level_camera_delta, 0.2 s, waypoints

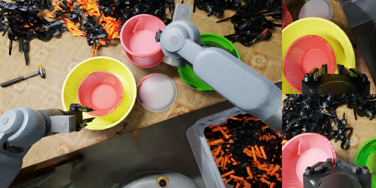R 42 697 401, -7 85 52, 97 19 -17, 7. L -235 752 123, 29 92 25, 0 26 -96, 26. Camera 865, -7 96 25, 100 7 0

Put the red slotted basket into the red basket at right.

R500501500500500500493 L500502501500500500499
